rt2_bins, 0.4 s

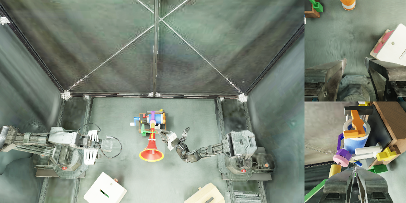R 151 -27 124, 72 66 -23, -21 -11 -97, 0. L 1 254 237, 0 -30 -95, -100 -1 0, 32. Camera -229 12 1245, 45 0 -89, 2 -100 1

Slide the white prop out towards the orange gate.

0 132 129 123 118 126 109 255 128 128 128 128 128 128 96
